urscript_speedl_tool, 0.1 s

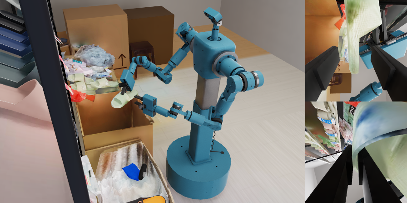R -202 990 1544, -24 40 -88, 26 90 34, 6. L -111 1038 1539, -80 -2 59, 1 -100 -2, 44. Base. Camera 1992, 0 56 83, 100 0 0

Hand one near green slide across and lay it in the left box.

speedl(in_tool([0.000, 0.000, 0.000, 0.00, 0.00, 0.00]), a=5) # right
rq_move(255) # right
speedl(in_tool([-0.009, -0.014, 0.091, 0.01, -0.02, -0.01]), a=5) # left
rq_move(101) # left
set_base([0.000, 0.000, 0.00])
